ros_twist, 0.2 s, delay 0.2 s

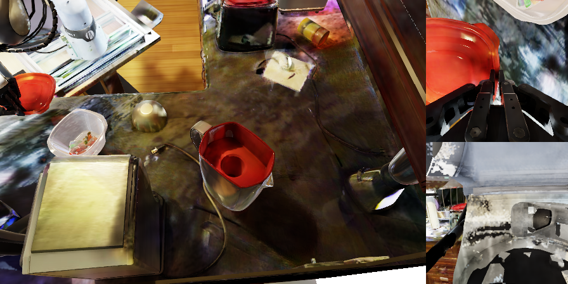R 273 -363 133, 0 0 -100, 73 -68 0, 9. Camera 1012 -315 869, -31 35 -89, 71 70 2

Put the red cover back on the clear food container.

twist: {linear: {x: 0.096, y: -0.013, z: -0.001}, angular: {x: 0.01, y: 0.00, z: -0.71}}
gripper: {position: 0.000}
